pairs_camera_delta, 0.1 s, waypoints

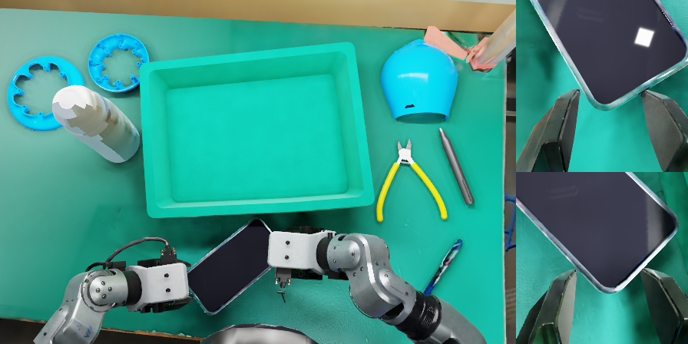R 38 129 806, -61 10 79, 9 -98 20, 45. L -115 178 801, 64 10 76, 12 97 -23, 45. Camera 865, -4 -20 -98

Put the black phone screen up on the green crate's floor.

R: position x=-1 y=-4 z=-24 rotation rx=+0.1 ry=-2.0 rz=+0.1 grip=+1 | L: position x=+8 y=-10 z=-24 rotation rx=+1.8 ry=+1.9 rz=+1.5 grip=-1
